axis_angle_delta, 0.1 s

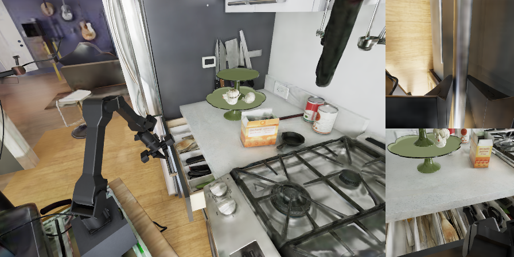R 370 195 -87, 40 -16 -90, 82 -38 43, 11. Camera 46 -485 544, 51 67 -54, 76 -65 -9

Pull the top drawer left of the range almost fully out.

position: -1.1 0.4 -0.1; rotation: 0.09 0.99 -0.05 0.6; gripper: 0.0
